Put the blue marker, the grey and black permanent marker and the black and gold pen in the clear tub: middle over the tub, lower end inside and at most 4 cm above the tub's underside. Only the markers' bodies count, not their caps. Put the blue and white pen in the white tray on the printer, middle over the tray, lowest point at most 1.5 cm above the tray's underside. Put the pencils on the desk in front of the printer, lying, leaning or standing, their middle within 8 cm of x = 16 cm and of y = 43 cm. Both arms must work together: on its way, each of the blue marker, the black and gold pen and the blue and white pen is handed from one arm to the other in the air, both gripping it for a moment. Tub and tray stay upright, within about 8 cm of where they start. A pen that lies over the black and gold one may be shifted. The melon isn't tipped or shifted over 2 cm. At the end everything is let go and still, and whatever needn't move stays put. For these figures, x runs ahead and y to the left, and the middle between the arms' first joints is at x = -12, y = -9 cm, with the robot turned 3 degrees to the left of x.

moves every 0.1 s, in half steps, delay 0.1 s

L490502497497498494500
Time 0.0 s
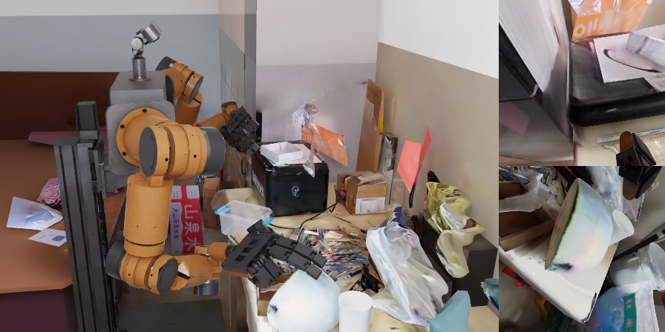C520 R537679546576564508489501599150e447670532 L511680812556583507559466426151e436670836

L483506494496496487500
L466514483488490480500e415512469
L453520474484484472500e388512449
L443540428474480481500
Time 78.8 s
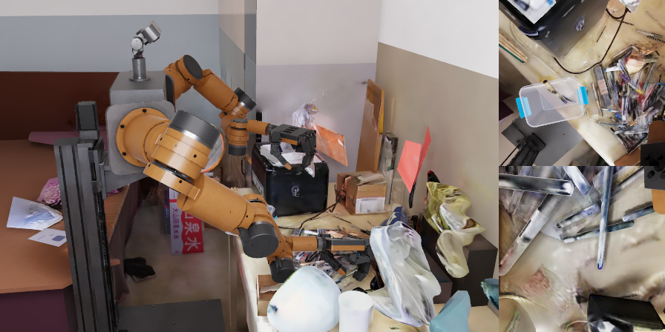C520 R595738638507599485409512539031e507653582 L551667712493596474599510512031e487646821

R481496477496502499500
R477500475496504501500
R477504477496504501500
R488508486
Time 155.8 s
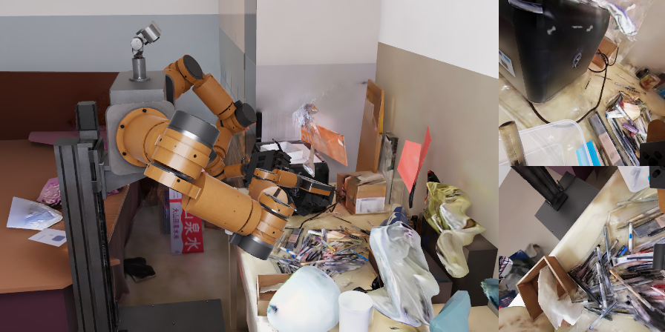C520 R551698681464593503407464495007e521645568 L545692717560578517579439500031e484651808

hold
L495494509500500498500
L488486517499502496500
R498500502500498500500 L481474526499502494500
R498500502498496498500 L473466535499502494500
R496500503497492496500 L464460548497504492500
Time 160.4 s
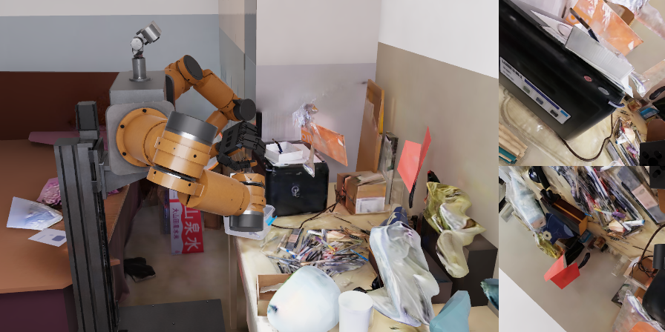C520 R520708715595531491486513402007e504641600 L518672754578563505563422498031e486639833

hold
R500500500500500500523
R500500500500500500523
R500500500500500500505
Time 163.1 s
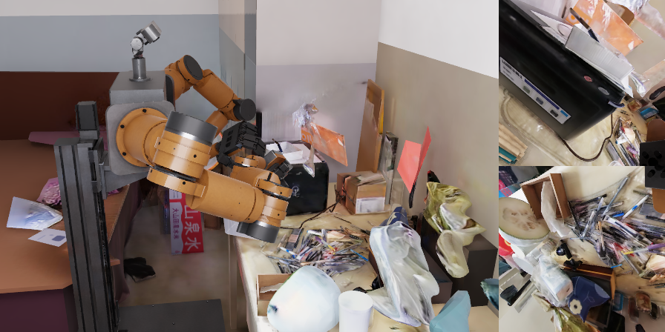C520 R534690693543582463428507431029e521639580 L518672754578563505563422498031e486639833

R519502466511524522500
R518500470510522515500
R515500476508516515500
R513500481505512511500
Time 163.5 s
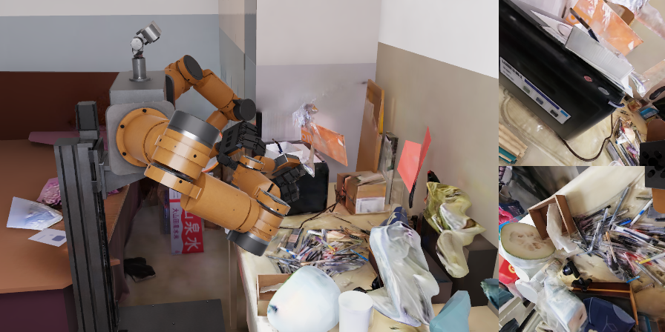C520 R540689685521591465415499448029e519646573 L518672754578563505563422498031e486639833

R510500487503510506500
R503500494
Re492510499
Re492508501
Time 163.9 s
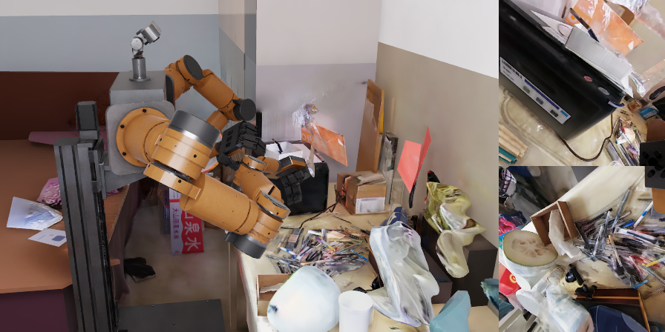C520 R541689682515593465412496452029e518647571 L518672754578563505563422498031e486639833

hold
hold
hold
hold
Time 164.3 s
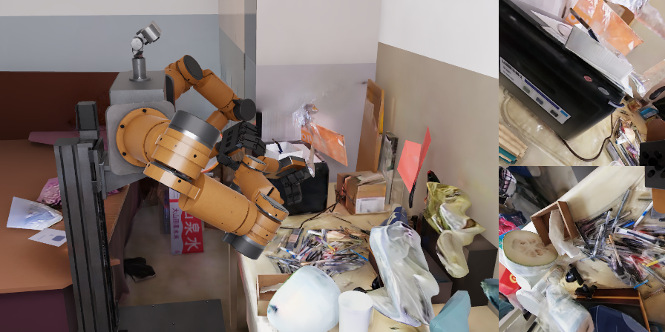C520 R541689682515593465412496452029e518648571 L518672754578563505563422498031e486639833

hold
hold
hold
hold
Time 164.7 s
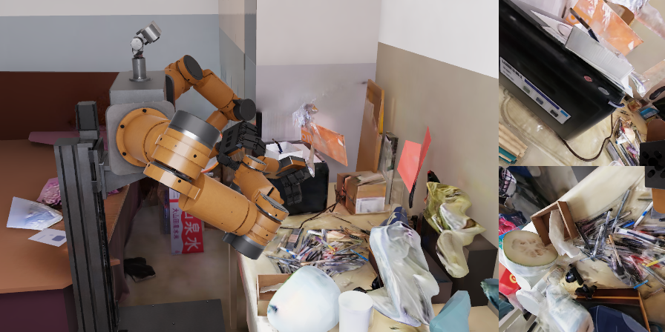C520 R541689682515593465412496452029e518648571 L518672754578563505563422498031e486639833

hold
hold
hold
hold
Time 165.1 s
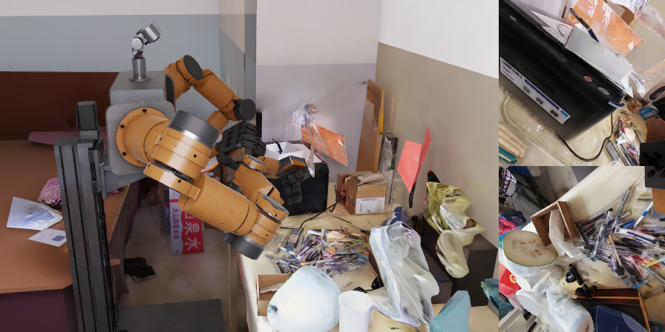C520 R541689682515593465412496452029e518648571 L518672754578563505563422498031e486639833

hold
hold
hold
hold
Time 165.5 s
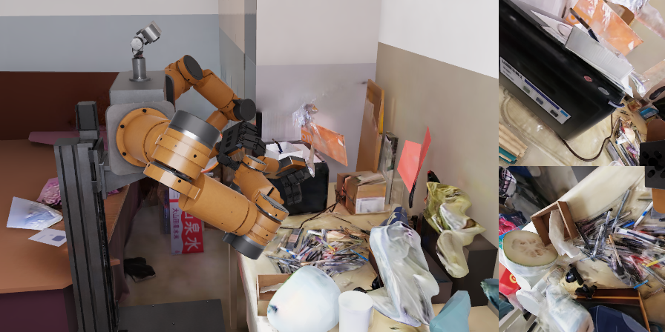C520 R541689682515593465412496452029e518648571 L518672754578563505563422498031e486639833

done
